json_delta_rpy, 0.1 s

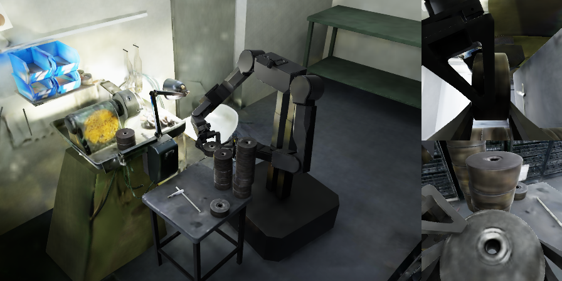R 328 -110 154, 11 92 -37, 99 -13 -2, 97. L 290 -84 149, 88 -48 -2, -2 2 -100, 41. Camera 1242 1261 1332, -45 -69 -56, -83 55 0

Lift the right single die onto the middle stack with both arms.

{"right": {"position": {"x": -0.2, "y": 0.9, "z": 17.6}, "rotation": {"roll": -0.1, "pitch": -0.1, "yaw": 0.6}, "grip": 0.75}, "left": {"position": {"x": -0.2, "y": 1.9, "z": 17.7}, "rotation": {"roll": 0.0, "pitch": 0.1, "yaw": 0.4}, "grip": 0.25}}
